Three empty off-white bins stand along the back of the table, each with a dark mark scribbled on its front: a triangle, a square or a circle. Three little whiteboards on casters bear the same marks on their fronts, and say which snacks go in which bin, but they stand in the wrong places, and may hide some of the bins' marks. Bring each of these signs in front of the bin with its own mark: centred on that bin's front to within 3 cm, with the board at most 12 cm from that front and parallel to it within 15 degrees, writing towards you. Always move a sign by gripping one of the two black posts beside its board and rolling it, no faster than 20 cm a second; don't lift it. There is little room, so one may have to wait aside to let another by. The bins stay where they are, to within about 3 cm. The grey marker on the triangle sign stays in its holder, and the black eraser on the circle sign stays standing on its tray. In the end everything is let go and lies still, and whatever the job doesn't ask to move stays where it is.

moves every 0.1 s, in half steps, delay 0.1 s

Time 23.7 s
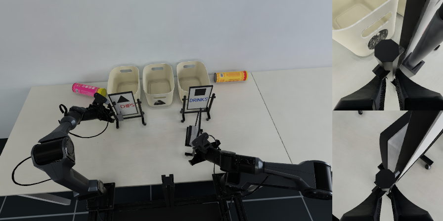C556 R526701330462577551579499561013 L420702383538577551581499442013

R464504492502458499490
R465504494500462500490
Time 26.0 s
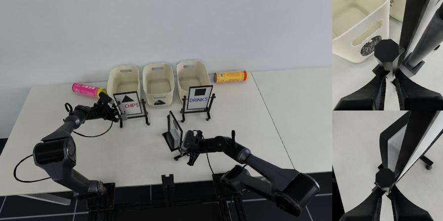C556 R511701330439577521532499595013 L428702384539577551579499439013

R463502509502458499490 L582506515499506498490
R461502510502458499490 L582504515499506498490
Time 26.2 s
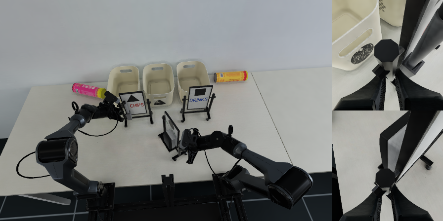C556 R508701331437577515522499598013 L434702385541577550578499437013

R462502511501456498490 L582504515
R458502515501458498490 L581504513
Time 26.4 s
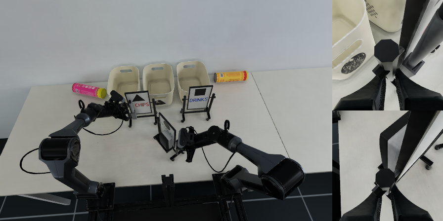C556 R505701331436577507510499599013 L441702386542577549577499436013

R457500517502458499490 L581504511498502499490
R458502519501458498490 L580504509
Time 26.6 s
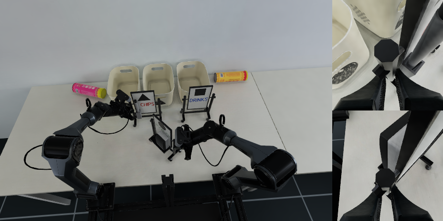C556 R501701333436577500498499600013 L448702387542577548576499435013

R457504517501458498490 L581504507
R461504516501462498490 L575504505
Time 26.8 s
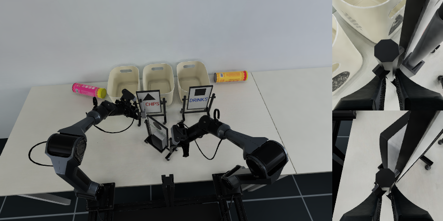C556 R498701335436576492487499599013 L455702387543577548575499434013

R465504515501466498490 L566504505
R473506508501472498490 L547506505
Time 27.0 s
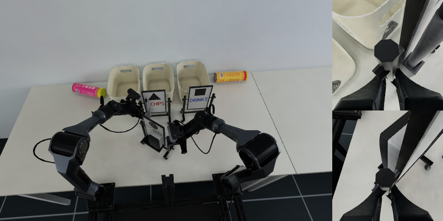C556 R494701336437576486478499598013 L461702388543577547575499434013

R483506505501478498490 L531506505
R490506501501486496490 L514506506
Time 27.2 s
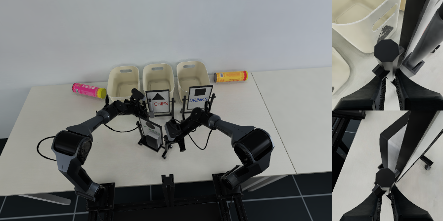C556 R492701337438576482471499596013 L465702388543577547575499434013

R496506499501492496490 L506506505
R499506498501496496514 L501506504500496500514
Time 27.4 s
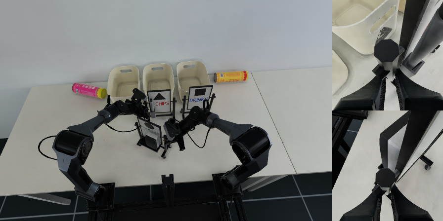C556 R491701337439576480468499595013 L466702388543577547575499434013

R500506500499498498513 L501506504500496500511
R500506500499498498510 L499506504501498502508
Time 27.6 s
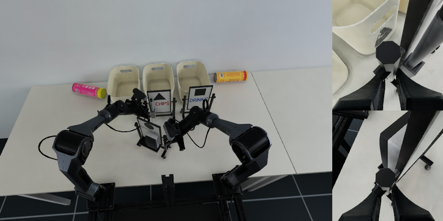C556 R491701337439577480468500595019 L466701388543577548576498435019

L500510500
L499512498
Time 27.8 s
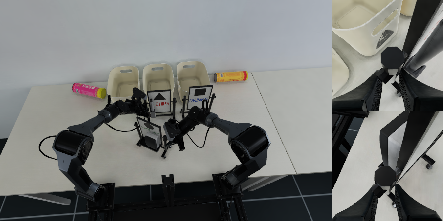C556 R492702337440577479468500595024 L466701389543576549576498435023

L499512498
R506492505 L490506488
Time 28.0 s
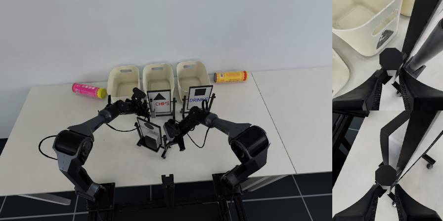C556 R492702337440577479467500594024 L467701389543576549576499435023

R515486508 L484498480
R538474514 L459478462493500498500
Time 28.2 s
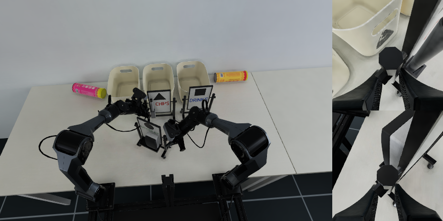C556 R492702337440577478466501594024 L466701388542576549576499435023

R559462522 L436458446490500495500
R566460520506508500500 L410450429478510490500
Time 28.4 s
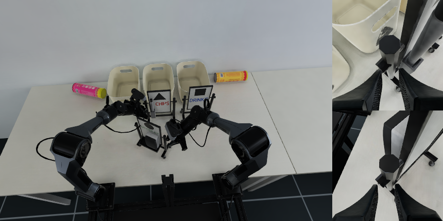C556 R495701337441577477467502594024 L463699386543577548577498436023

R564466512506514500500 L395452415471520488500
R544468514505526503519 L408474390481540493500
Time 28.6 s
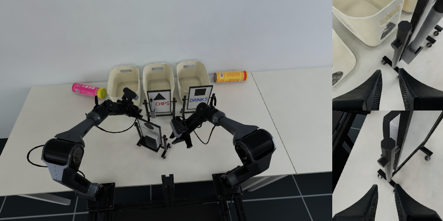C556 R501698339440577479468501595024 L455694382545578544576493435023

R528472517501536504519 L432492370495556497500
R516474518499538504509 L474512364511566501500
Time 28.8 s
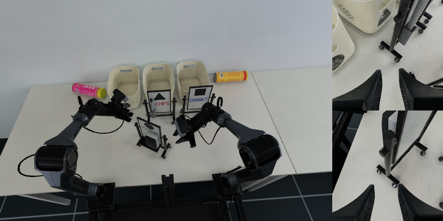C556 R504696340439578484474500597038 L446692373550579535569488429023

R511476522499536504500 L505524365518570503500
R505482517499524504500 L527522389519558501500
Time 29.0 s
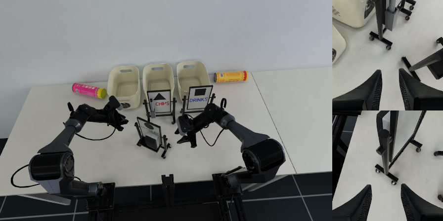C556 R506694341438577489482500598043 L443694363554579528556492417023

R502486514501516504500 L535516414516544497500
R501490510503510503500 L526506448509524495500
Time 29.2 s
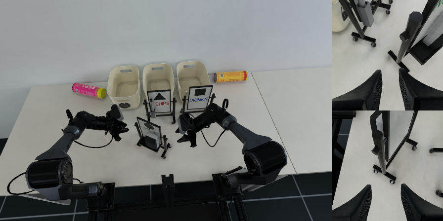C556 R506694341437577491487501599043 L445696354557579524541497409023

R500492508503508503500 L517500472503512495500
R500492508503508503500 L512498484501506496500
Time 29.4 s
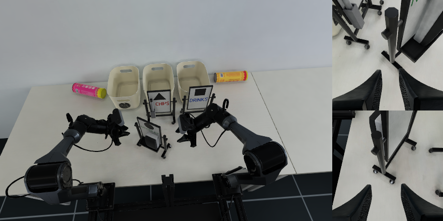C556 R506693342437577492488501599043 L446697351558578523536500407023

R500492508503508503500 L511496486498504494500
R500494508501506504500 L511496486498504494500
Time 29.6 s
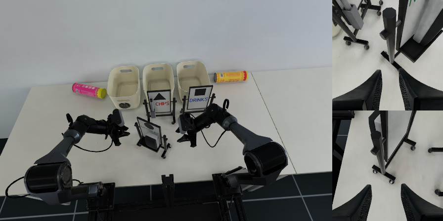C556 R506693342437577493489500599043 L446697351559578523536500407023

R499496504 L511498486498504494500
L507498488
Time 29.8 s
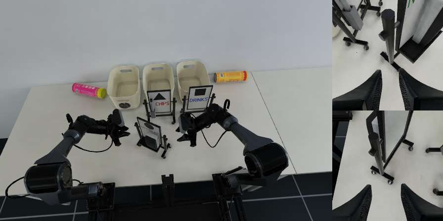C556 R506693343436576494491500600043 L447696350559577522535500406023

L504498493
L501498498
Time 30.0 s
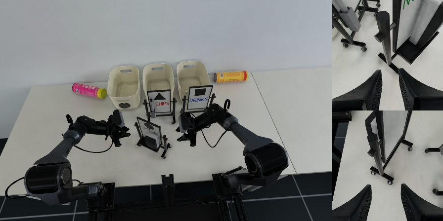C556 R506692343435576494491500600043 L447696349561577521534499406023

hold
hold
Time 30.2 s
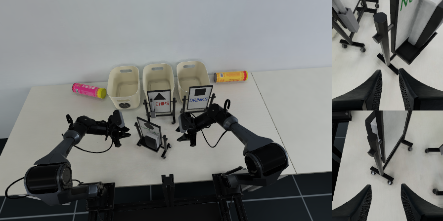C556 R506692343435576494491500600043 L447696349561576521534499406023

hold
L512504507
L525510515
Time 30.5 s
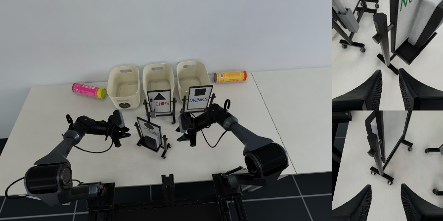C556 R506692343435576494492500600043 L448696349561576521534499406023

L537514525500502500500
L539520532
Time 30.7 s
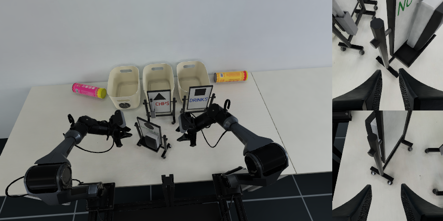C556 R506692343435576494492500600043 L450696349562576520532499405023

L537520533
L534520530
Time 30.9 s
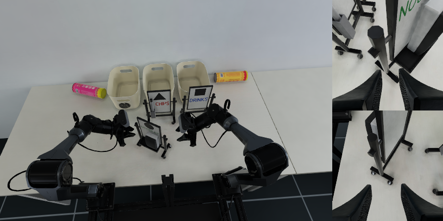C556 R506692343435576494492500600043 L453698350562576519531498405023

L526516525
L520514523
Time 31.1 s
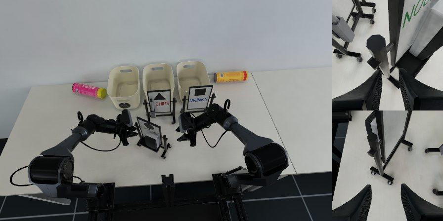C556 R506692343435576494492500600043 L456700352562576519531499405023

L511510517501496502490
L507506515501496502490
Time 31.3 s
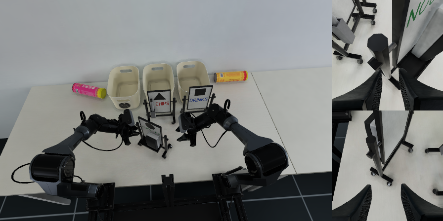C556 R506692343435576494492500600043 L458700353562576519531499405021

L503504511501498502495
L503504510
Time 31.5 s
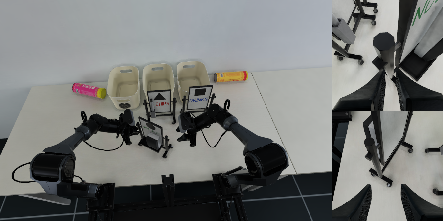C556 R506692343435576494492500600043 L458701353562576520531500405014

L503504510
L501504510
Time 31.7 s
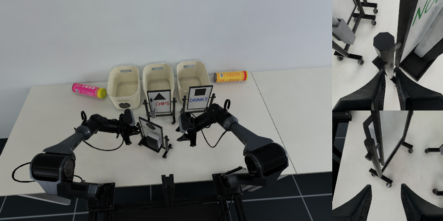C556 R506692343435576494492500600043 L458701353562576520531500405014

L500504508498498501486
L500502506500498500486
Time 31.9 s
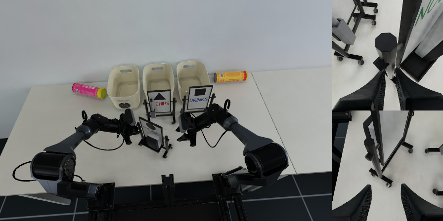C556 R506692343435576494492500600043 L458701354561576520531499405013

L499500504500498500488
L499502502500498500488
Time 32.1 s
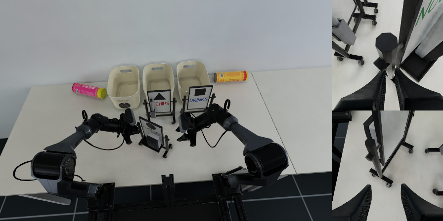C556 R506692343435576494492500600043 L458701354561576520531499405013

L499500502500498500488
hold
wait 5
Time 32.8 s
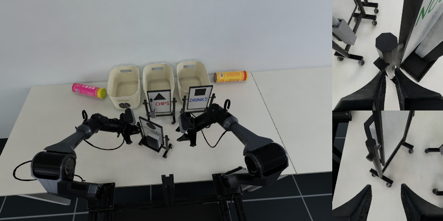C556 R506692343435576494492500600043 L458701354561576520532499405013

hold
hold
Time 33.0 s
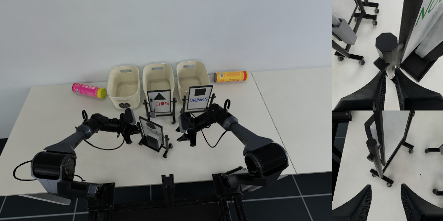C556 R506692343435576494492500600043 L458701354561576520532499405013

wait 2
L494504500500498500490
L487508500500496500490
L470508498500488500490
L453508495498484501490
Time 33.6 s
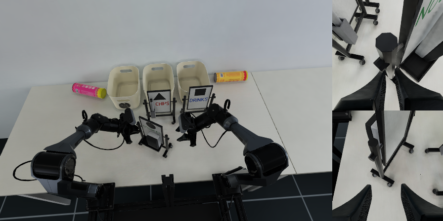C556 R506692343435576494492500600043 L458701355561576521534499406013

L433508491499476502490
L421508486499472502490
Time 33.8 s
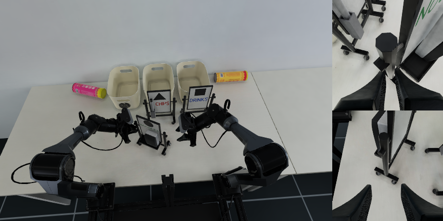C556 R506692343435576494492500600043 L455701356561576524538499408013

L414508486499470502490
L414508486499470502490
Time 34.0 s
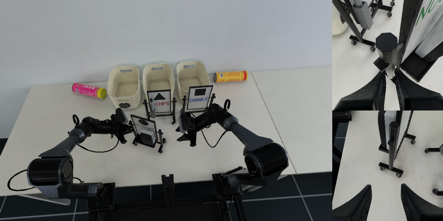C556 R506692343435576494492500600043 L447701356557576531548499412013

L417508487499472502490
L421508488498474501490
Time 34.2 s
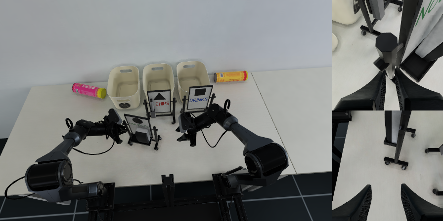C556 R506692343435576494492500600043 L440701356554576537557499418013

L424508491498478501490
L429508492498480501490
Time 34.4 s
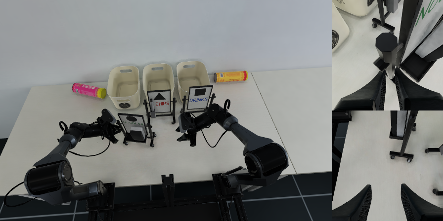C556 R506692343435576494492500600043 L433701357550576542565499424013

L437508498498484501490
L443508505498488501490
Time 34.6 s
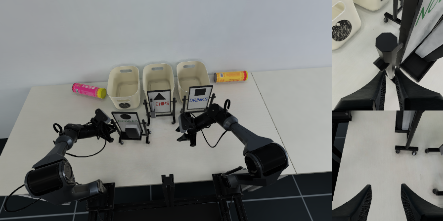C556 R506692343435576494492500600043 L427701358547576545570499429013

L452506521498492501490
L456506534498494501490
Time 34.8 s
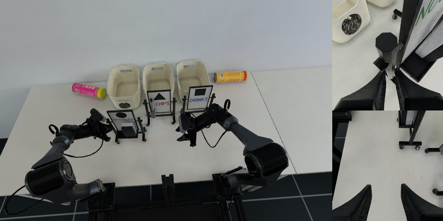C556 R506692343435576494492500600043 L421701360543576549575499434013

L464506548
L472506559498498501490
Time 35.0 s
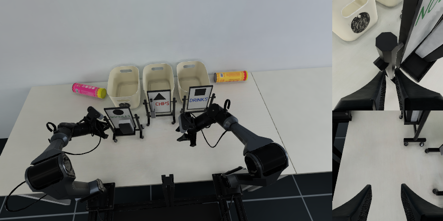C556 R506692343435576494492500600043 L417701364542576550577499436013

L480506566
L483504570
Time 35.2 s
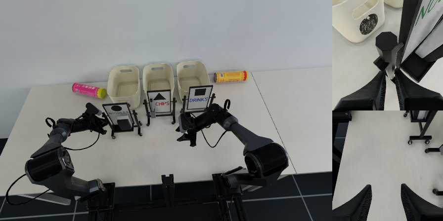C556 R506692343435576494492500600043 L414701369542576550578499437013

L492504565
L499506559
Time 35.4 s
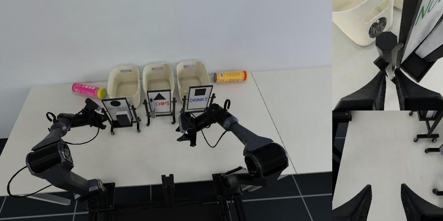C556 R506692343435576494492500600043 L412701376541576551578499438013

L502506541
L504506526
